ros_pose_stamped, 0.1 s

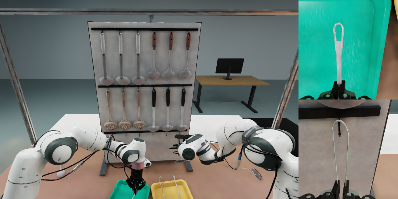R 640 -227 250, 86 -5 -50, -6 -100 1, 11. L 357 97 98, -27 7 -96, -21 -98 -1, 6. Camera -394 -2 1057, 92 1 -38, 2 -100 0
right_pose: {position: {x: 0.6400, y: -0.2271, z: 0.2501}, orientation: {x: 0.866, y: -0.023, z: 0.500, w: 0.016}}
right_gripper: {position: 0.0105}
left_pose: {position: {x: 0.3568, y: 0.0969, z: 0.0983}, orientation: {x: -0.984, y: 0.106, z: 0.142, w: 0.023}}
left_gripper: {position: 0.0062}

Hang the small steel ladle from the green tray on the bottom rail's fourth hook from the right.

right_pose: {position: {x: 0.6401, y: -0.2269, z: 0.2499}, orientation: {x: 0.866, y: -0.023, z: 0.499, w: 0.016}}
right_gripper: {position: 0.0002}
left_pose: {position: {x: 0.3571, y: 0.0940, z: 0.0956}, orientation: {x: -0.983, y: 0.108, z: 0.144, w: 0.018}}
left_gripper: {position: 0.0000}
